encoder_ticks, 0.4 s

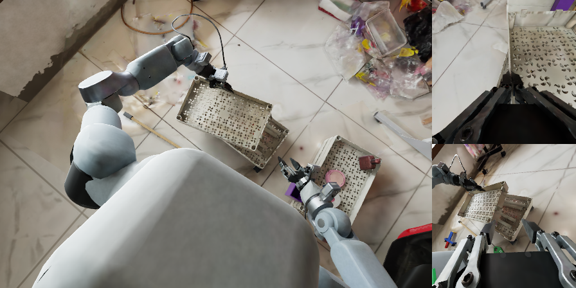R joints -72 15 -15 114 74 -2 -5, 315 -162 224, 47 62 -62, 44 -78 -45, 59. L joints 35 -50 15 -56 -15 -11 62, 477 170 136, 12 -76 -64, -99 -16 1, 3. Camera 91 18 1181, 14 8 -99, 52 -85 0
1227,2224,1874,3341,2890,2021,1990,59,2449,1481,2213,1407,1877,1924,2750,3

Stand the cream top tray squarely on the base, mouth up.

1246,2197,1868,3327,2755,2039,1943,60,2364,1391,2246,1492,1939,1892,2820,0
